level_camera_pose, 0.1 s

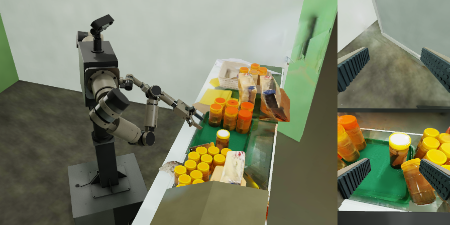R 180 1085 1474, 80 59 -14, -17 0 -98, 75. L -84 1416 2279, 66 71 24, 32 2 -95, 76. Base. Head -41 43. Camera 1256, 0 56 83, 100 0 0
R545771619580559486483500402075 L479854820566571524532502405076 B500500500 E500500

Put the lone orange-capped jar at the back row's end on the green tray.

R545771619580559486483499402076 B506508500
